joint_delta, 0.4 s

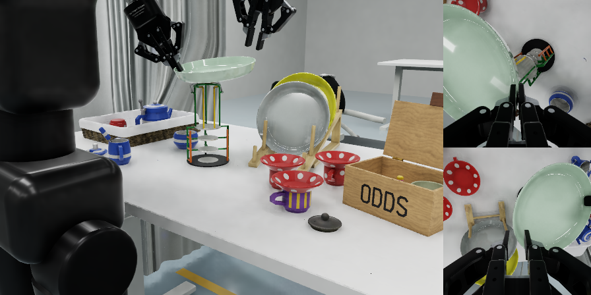R joints 116 -15 -48 65 -14 50 0, 420 -99 286, 7 30 -95, -22 93 28, 22. L joints -112 29 37 -110 -18 11 11, 357 70 229, 32 -38 -87, -41 77 -49, 6. Camera -315 -654 304, 73 64 -26, 66 -75 0

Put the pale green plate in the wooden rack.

R499499501504499498501501 L500500500502501500498494
